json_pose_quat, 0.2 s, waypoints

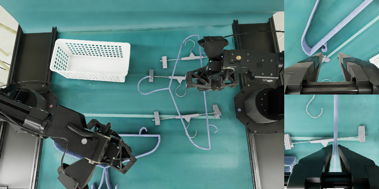R 47 -203 170, -1 -2 -100, 1 -100 2, 3. L -146 93 231, 1 2 -100, 68 73 2, 23. Camera -144 5 799, 26 1 -97, 0 -100 -1
{"right": {"position": [0.047, -0.203, 0.170], "rotation": [0.008, 1.000, 0.007, -0.004], "gripper": 0.003}, "left": {"position": [-0.146, 0.093, 0.231], "rotation": [0.004, 0.366, 0.931, 0.011], "gripper": 0.023}}

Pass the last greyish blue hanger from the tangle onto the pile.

{"right": {"position": [0.038, -0.162, 0.183], "rotation": [0.000, 0.996, 0.093, -0.002], "gripper": 0.000}, "left": {"position": [-0.110, 0.068, 0.238], "rotation": [0.004, 0.393, 0.920, 0.005], "gripper": 0.024}}
